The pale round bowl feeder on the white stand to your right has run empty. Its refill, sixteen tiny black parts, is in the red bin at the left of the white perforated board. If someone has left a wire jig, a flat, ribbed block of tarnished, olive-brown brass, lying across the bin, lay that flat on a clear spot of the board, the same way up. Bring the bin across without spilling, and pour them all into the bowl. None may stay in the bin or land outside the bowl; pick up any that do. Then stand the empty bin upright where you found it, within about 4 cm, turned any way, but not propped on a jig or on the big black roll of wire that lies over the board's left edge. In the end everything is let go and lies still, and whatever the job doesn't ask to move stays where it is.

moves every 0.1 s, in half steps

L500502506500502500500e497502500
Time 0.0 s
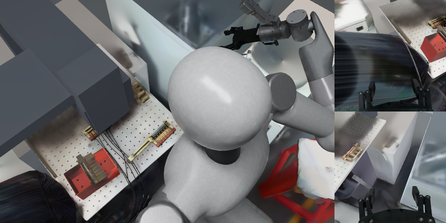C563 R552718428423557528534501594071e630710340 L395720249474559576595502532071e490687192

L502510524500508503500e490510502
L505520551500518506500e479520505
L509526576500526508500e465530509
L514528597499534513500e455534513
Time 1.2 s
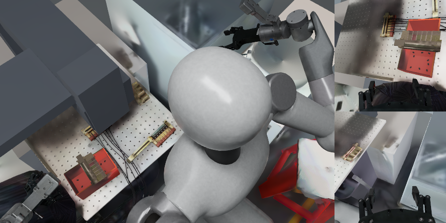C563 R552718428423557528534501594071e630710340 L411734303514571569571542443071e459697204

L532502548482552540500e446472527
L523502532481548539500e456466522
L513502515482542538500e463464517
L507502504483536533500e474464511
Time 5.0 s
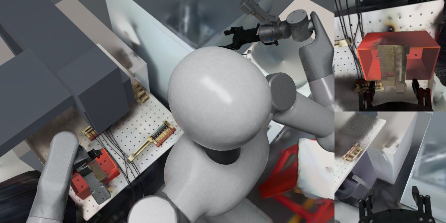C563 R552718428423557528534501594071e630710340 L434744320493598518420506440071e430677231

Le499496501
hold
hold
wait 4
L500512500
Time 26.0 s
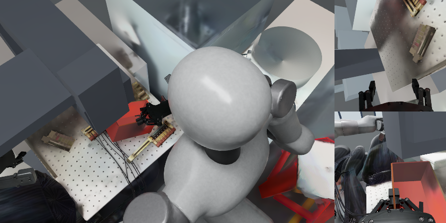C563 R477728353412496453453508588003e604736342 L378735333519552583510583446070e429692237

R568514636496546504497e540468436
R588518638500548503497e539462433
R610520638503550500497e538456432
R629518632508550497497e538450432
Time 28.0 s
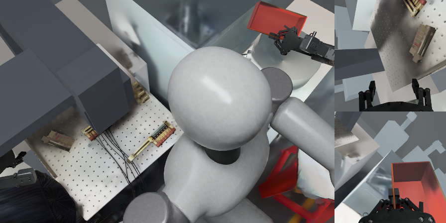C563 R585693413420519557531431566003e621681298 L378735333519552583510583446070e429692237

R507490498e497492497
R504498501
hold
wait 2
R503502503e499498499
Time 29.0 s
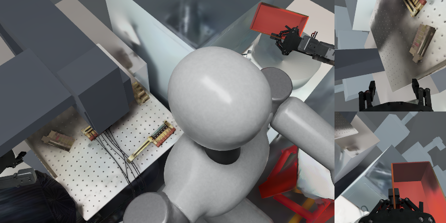C563 R588696415423524559527429565003e621680298 L378735333519552583510583446070e429692237

R516536512497508486497e499500499
R520542513498510485497e499500499
R523546516498512482497e497502497
R529550516498512479497e499502499
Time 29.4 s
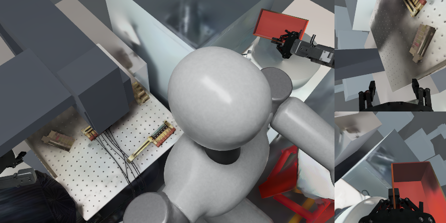C563 R592705418432535564522427564003e621680297 L378735333519552583510583446070e429692237

R533550517500512476497e500500500
R538552518500512473497e500502500
R542552517500512473497e500502500
R545550516502512472497e500502500
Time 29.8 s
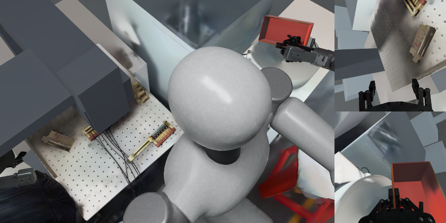C563 R601716421446548569512423562003e621680297 L378735333519552583510583446070e429692237

R547548516503510467497e500502500
R550544516505508464497e500502500
R552540517507508466497e500502500
R550534516508506464497e500502500
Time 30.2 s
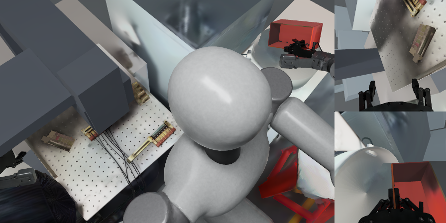C563 R613725425465557574494419559003e621681297 L378735333519552583510583446070e429692237

R550528516510504463497e499502499
R547522516512502463497e499502499
R543516515512500463497e499502499
R539512514512498463497e499502499
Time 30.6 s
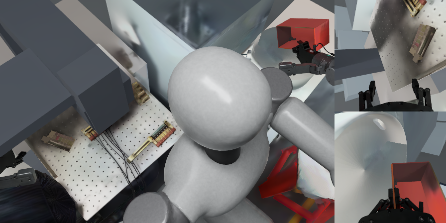C563 R623730428483558580470420552003e621681297 L378735333519552583510583446070e429692237

R536506514514494461497e499502499
R529502513514492461497e499502499
R523498513514490461497e499502499
R513496512512488463497e499502499
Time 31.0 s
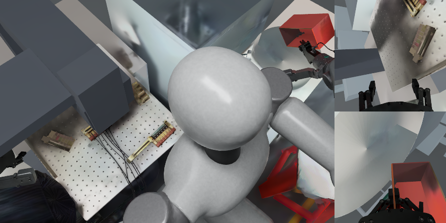C563 R629730431494554584443429541003e620681297 L378735333519552583510583446070e429692237

R508494512513486465497e499502499
R502494510513484465497e499502499
R498494509511482467497e499502499
R490494508510480468497e499502499
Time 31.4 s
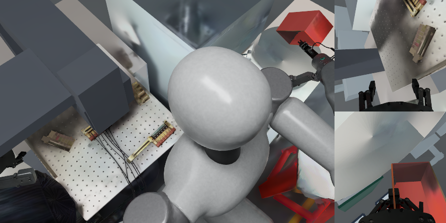C563 R630729433496548588422444527003e620681297 L378735333519552583510583446070e429692237

R486496506510480471497e499502499
R482498505509482473497e499502499
R482500502506482476497e499502499
R479502500505480477497e499502499
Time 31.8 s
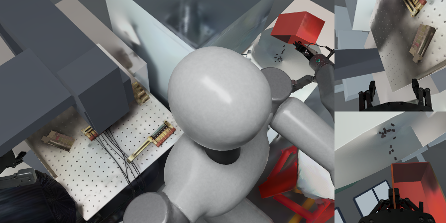C563 R627728434493545589410459514003e620681297 L378735333519552583510583446070e429692237

R480504498505482480497e499502499
R480504498505484483497e499500499
R482504499504486484497e499500499
R483504498502488486497e499502499
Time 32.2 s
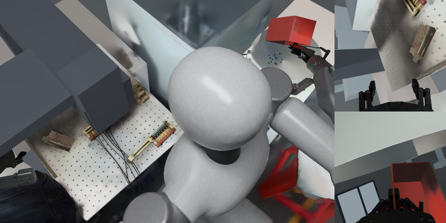C563 R623730433488544589404473501003e620681297 L378735333519552583510583446070e429692237

R486502498501490490497e499500499
R489502498503492494497e499500499
R493502499e499500499
Re499500499
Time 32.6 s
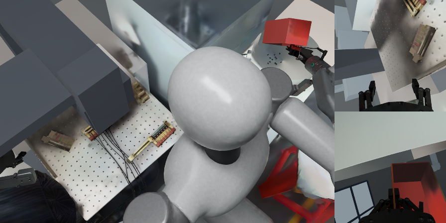C563 R621730433486544589403477496003e620681297 L378735333519552583510583446070e429692237

hold
hold
hold
hold
R490500502500500506497e500504500
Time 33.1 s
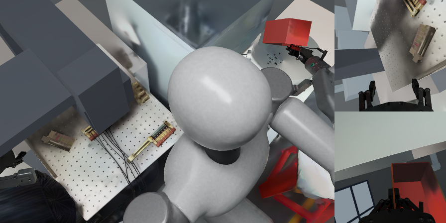C563 R621730433486543589403477496003e620681296 L378735333519552583510583446070e429692237

R462498506502496524497e500516503
R427492512506492546497e500530506
R402480516510490563497e498544509
R392462518512490573497e496552510
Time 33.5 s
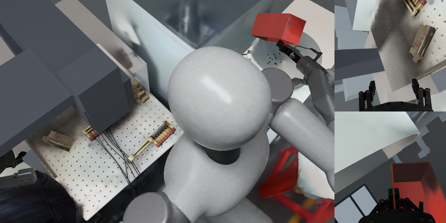C563 R606726435468530590418444489003e620688298 L378735333519552583510583446070e429692237

R395442517516488577497e495556512
R406430514518486576497e495554514
R428430510516488569497e494548516
R454442506514492553497e494538513
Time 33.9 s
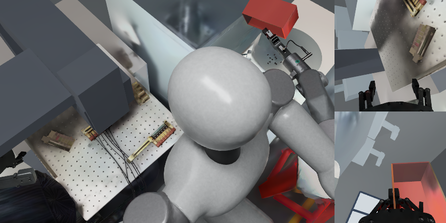C563 R590714437454501589454414477003e619697300 L378735333519552583510583446070e429692237

R473464503509494532497e496524507
R487486502502496513497e499510504
R494496500
hold
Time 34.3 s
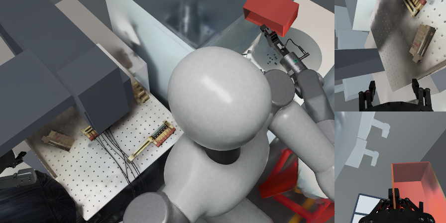C563 R587709438452492587467410473003e618700301 L378735333519552583510583446070e429692237

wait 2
R494502503e499504501
R485514505497500506497e499510504
R469530507492500515497e498520509
R452544511488498522497e496528516
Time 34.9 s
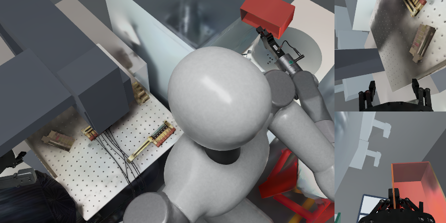C563 R583714439453492588473407477003e618703302 L378735333519552583510583446070e429692237

R431552513484496526497e497538521
R411562511480492531497e493544526
R387566505476490535497e490550532
R364570500472488537497e487554535
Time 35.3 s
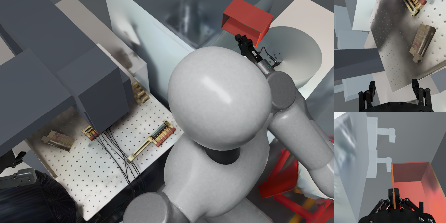C563 R564728441450496587495400492003e616712308 L378735333519552583510583446070e429692237

R341566490469482537497e485558540
R319558476468476538497e481558545
R304548456465472536497e478558548
R292538437465468533497e475556551
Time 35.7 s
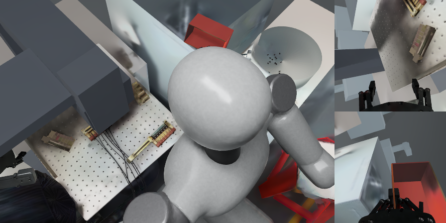C563 R528740434437503578519404519003e612723316 L378735333519552583510583446070e429692237

R287520416466462528497e471554555
R289508393466456526497e469550555
R296494373467454521497e467546557
R312486356470452516497e466542558
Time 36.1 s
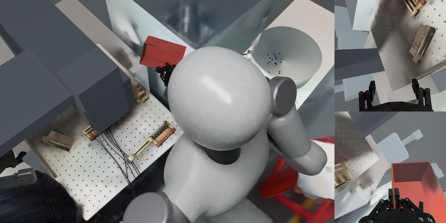C563 R486743412416509553523416550003e606733327 L378735333519552583510583446070e429692237

R334478340475450512497e466536555
R359474334478452509497e467530554
R385476332480452504497e470526551
R411478337485454502497e471522547
